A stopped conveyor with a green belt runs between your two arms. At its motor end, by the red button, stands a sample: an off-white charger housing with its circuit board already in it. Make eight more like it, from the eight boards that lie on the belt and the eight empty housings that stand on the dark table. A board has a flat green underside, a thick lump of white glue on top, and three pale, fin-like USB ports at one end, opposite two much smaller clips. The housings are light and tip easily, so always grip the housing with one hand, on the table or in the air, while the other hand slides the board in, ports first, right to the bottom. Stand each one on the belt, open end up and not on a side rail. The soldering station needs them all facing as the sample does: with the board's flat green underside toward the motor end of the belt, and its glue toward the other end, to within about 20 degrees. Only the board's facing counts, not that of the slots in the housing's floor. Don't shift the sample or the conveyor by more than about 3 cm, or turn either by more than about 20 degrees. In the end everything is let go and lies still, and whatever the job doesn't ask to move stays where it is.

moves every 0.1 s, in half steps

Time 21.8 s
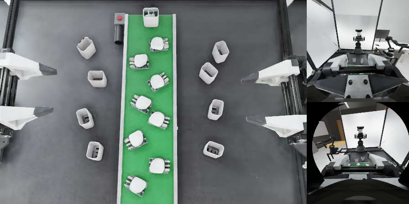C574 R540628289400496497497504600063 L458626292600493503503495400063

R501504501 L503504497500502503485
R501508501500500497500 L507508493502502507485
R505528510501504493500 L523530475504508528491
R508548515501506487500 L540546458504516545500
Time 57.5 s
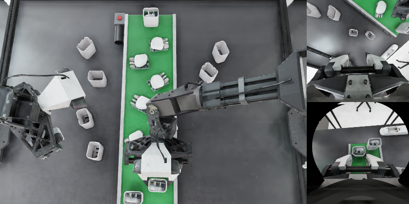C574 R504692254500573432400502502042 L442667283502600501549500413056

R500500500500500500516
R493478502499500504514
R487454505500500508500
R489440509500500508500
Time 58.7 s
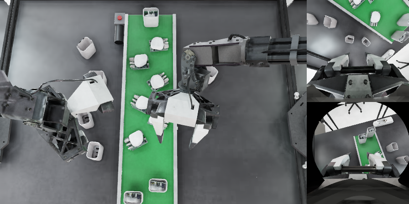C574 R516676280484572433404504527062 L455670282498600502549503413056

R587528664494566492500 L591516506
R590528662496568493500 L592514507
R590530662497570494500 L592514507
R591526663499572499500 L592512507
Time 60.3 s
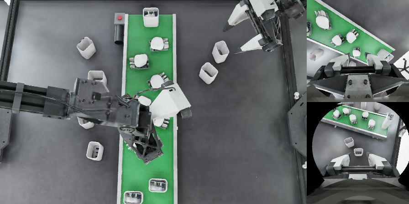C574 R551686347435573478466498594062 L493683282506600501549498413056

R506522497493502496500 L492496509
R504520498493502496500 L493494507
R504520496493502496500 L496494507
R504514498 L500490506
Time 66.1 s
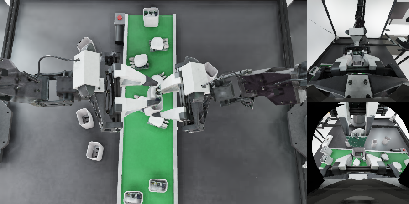C574 R499672298413549492491500600042 L502647298596526506506500400034

R482500505 L497518506
R487498505 L497516506
R489496506 L497516506
R489496506 L497516506
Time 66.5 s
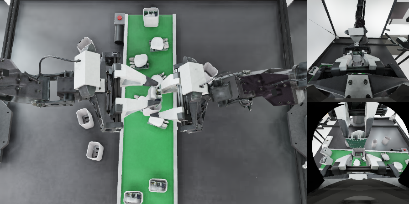C574 R498672298413549493492501600042 L502648298596526506506500400034

R489498503 L497514506
R492498503 L497512506
R494498503 L497508506
hold
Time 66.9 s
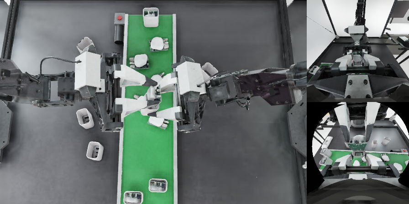C574 R497672299413548493492501600042 L501649298596527506506501400034

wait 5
L501502499
L501504501503502500490
L504508498504502501490
L504510501504502501490
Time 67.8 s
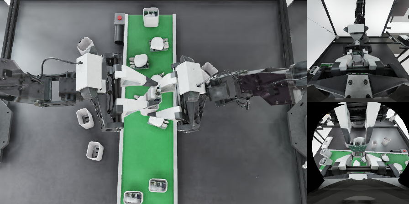C574 R497672299413548493492501600042 L502651299596527506506503400034

L503512500504502501490
L503512500
L499520499
L496526499
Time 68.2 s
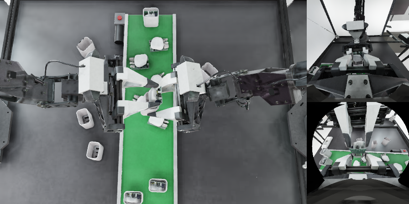C574 R497672299413548493492501600042 L502653299596527506505505400034

L493532499
L492532500
L492532500
L492532500
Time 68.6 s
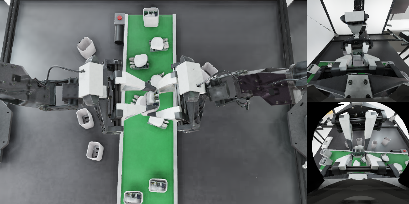C574 R497672299413548493492501600042 L500659298596527506505505400034

L493522499
L496514499
L497506500
L499504499
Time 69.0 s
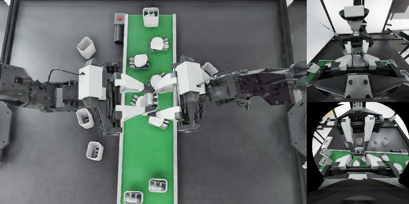C574 R497672299413548493492501600042 L500661298596527506505505400034

hold
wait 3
L499500499500500500514
R500498500 L501498499500500500510
L501500499500500500509
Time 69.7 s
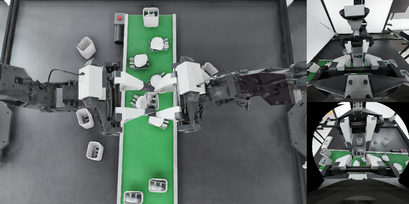C574 R497672299413548493492500600042 L500661299596527506505504400043

hold
L491492497
L483486498
L465472497
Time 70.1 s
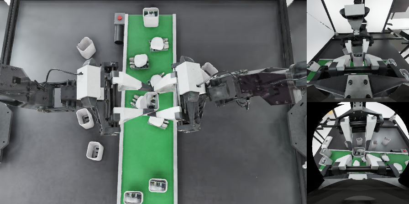C574 R497672299413549493492501600042 L498661299596528506505504400043

L452460496
R498500496501496501490 L445464497506502505500
R498502493503492503490 L442476500507502513500
R498506470503472506490 L434496503513504524513
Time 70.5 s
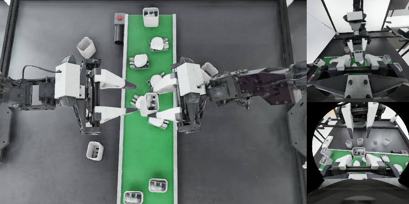C574 R497672297413548490488500599042 L488657298594533506503508400046

R497514453503452508490 L427508508518504533513
R497520434503428508490 L415518511520506543508
R498524424502414504490 L406524513520506549500
R500526418506398497490 L399528514519510553500
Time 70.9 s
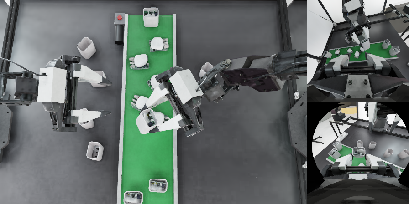C574 R496675286423544454448499586042 L473659299583555507494521402056

R503530418508390491490 L396528514519512556500
R506532421525382482490 L396528511513512559500
R508532425539378479490 L398524511512512561500
R507536432546396480490 L401520511509514563500
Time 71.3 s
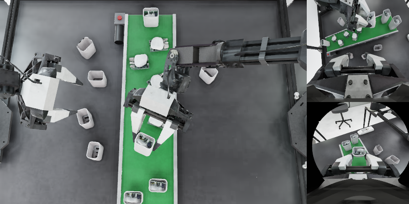C574 R496680274472559424406499533042 L454664301558581507476526406056

R505540436546414483490 L403516513503516566500
R504540452532448492490 L408514513498514569500
R500538467517472497490 L413514511494512571500
R498534482507490501490 L429514508492510561500
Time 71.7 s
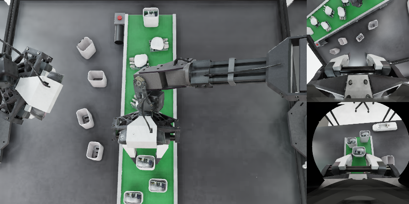C574 R497688267500573431400502503042 L438667303521598503459512410056

R497532486 L445508506492508550500
R497522486 L470502505492502531500
R500514483 L485500505495500517500
R502506486 L496498504497498509500
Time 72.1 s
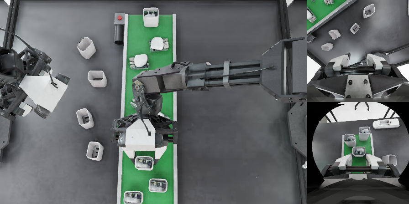C574 R496691267499574432400501503042 L432667304503600499455501411056

R505502486 L500496503
R504500487 L503496503
R504498487 L503498503
R504498487 L504498501
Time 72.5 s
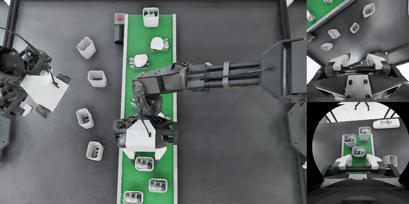C574 R496692267499573432400501502042 L432667304502600499455500411056

R504498490
R503498494
hold
hold
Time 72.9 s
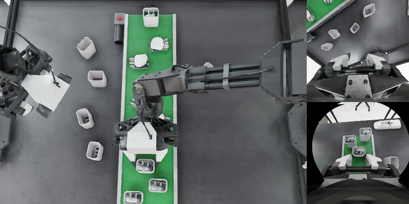C574 R497692265500573432400501502042 L433667304502600499455500411056

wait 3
R499496499
R499496499
R499496499
hold
hold
R499498501500500500516
R500500500500500500516
R493476504500500506514
R487454505500500508500
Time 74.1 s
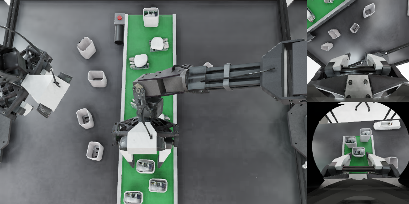C574 R497691265499573432400500501056 L433667304502600499455500411056

R489436512500500508500
R492432517
R514434535501506499500 L514502500500502503500
R534434551501510496500 L527504501
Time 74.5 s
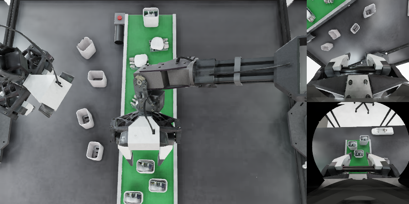C574 R498679267498573432400498501056 L434667304501600499456499410056

R586452592498524490506 L564510500497504509500
R629476622497536483506 L595514499497506511500
R650498647495552485500 L624518496499506510500
R653514655495560490500 L640520495500504506500
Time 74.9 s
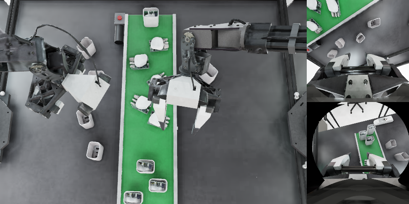C574 R519673287487572432403505524061 L451670305495600497455495411056

R636526653497564494500 L646520494
R617534649497564497500 L648518494501502496500
R590540646500560500500 L647516493503502491500
R571544644501556501500 L647514493503500489500
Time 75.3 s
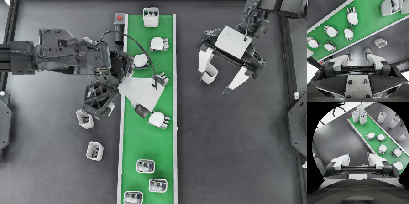C574 R538677314461572442419503558061 L477675306496600498456496411056

R545552625503544500500 L629518492501500487500
R524554608503532500500 L609522493502502486500
R512558566500516497500 L569520491502502486500
R503554538499508499500 L539516490501502487500
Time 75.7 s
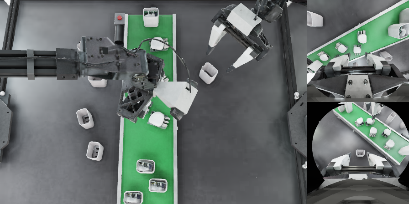C574 R542684330451573453430499571061 L493682306501600499456499410056

R500544517 L518508490501502490500
R503538508 L508504491500502492500
R503528506 L501498490
R504522501496502496500 L497494492
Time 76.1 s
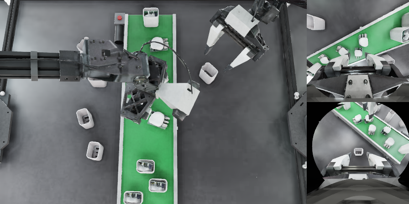C574 R541687332450573454431498572061 L495684306505600499456501410056

R506520500496502496500 L497492492
R506520500496502496500 L497492492
R507520498493500496500 L494492492
R507518498493500496500 L494492492
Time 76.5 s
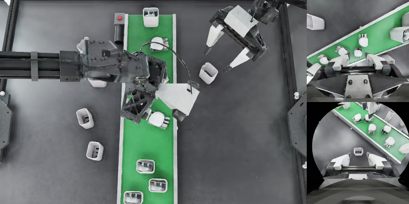C574 R541688332450573453431499572061 L495685305504600499456501410056

R504514498 L498488493
R503508500 L501486493
R503504500 L501486496
L501488499
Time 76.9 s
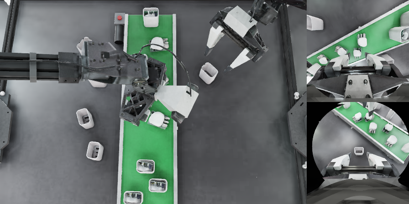C574 R542689332451573452431501572061 L495684305505600499456501410056

L501490501
L501496501
hold
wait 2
R497506500 L500504500
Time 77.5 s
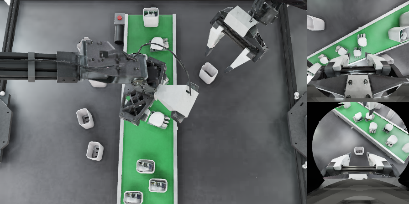C574 R542689332451573452431501572061 L495683305505600499456501410056

R496512496 L501510499
R490526493 L503524500500500503500
R485540486 L501538501
R482548478 L500550500502500507500
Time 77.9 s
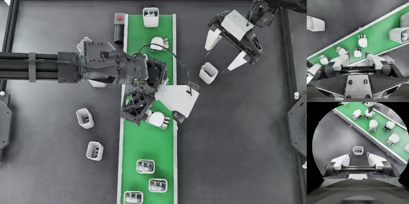C574 R541694332450573453431500573061 L495685305506600499456502410056

R482550475 L499558501500500508500
R487538479 L499552499500500508500
R490528485 L499542499500500506500
R494516489 L499530499
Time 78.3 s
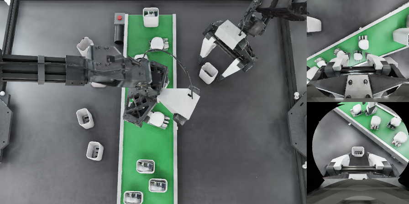C574 R539700330450573453431500573062 L496689305505600499456501410056

R497508489 L497526497
R498504490 L494526497500500506500
R498504490 L493524499500500506500
R500502489 L493522499500500506500
R500502489 L493522499500500506500
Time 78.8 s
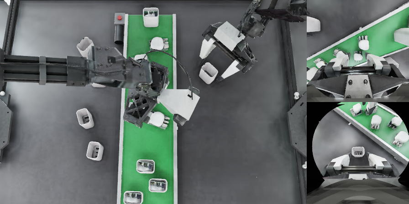C574 R538701329451573452431501573062 L496691305504600499455501411056

R498500493 L497516497
L499510499
L500506500
hold
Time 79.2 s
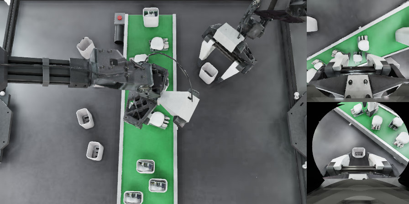C574 R538701329451573452431501572062 L495692305503600499455500411056

hold
hold
hold
R501500501501502501460 L500498500500500500460
R500498500500500500460 L500498500500500500460
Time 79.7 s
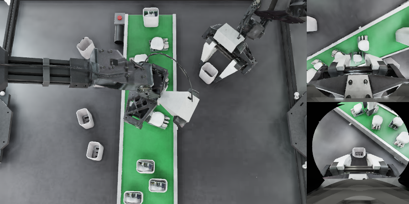C574 R538701329451573452431501572045 L495693305503600499455500411039

R499482504503500503460 L507474501501500496460
R496466507506500505460 L514452502501500490467
R497446506504502504460 L517436502501500490467
R500436503501502501460 L516424501501500490467
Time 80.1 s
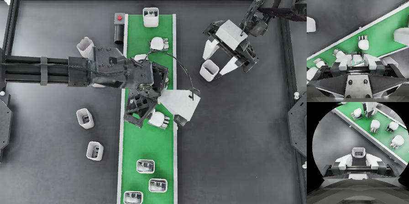C574 R538695329450573454431499573042 L496689305503600499455501411034

R493428496500506506490 L511406500501494479490
R484426493499510510490 L510394498502488466490
R461434474495522520490 L510378495500478436490
R444446455491534527490 L507372490499468414490
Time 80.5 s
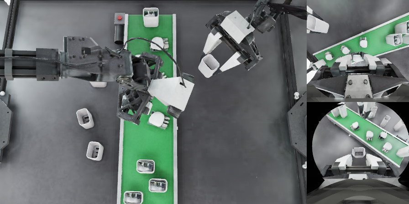C574 R534684326440568458439495579042 L497674304527596501466511406034

R423458441490542531490 L510372487493464397490
R413466437491546530490 L508378486488466393490
R409472433491544524490 L507384484481470397490
R410472435491542519490 L507388484476474403490
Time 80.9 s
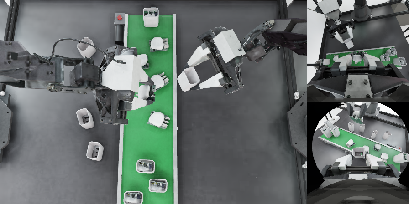C574 R519678314421554473462490592042 L498656301577563506497513401034

R410474435489540514490 L510412487478482413490
R412474436488538510490 L510436490479488423490
R421476441483536503490 L508470494489494451490
R422474448483534500490 L507496496496500475490
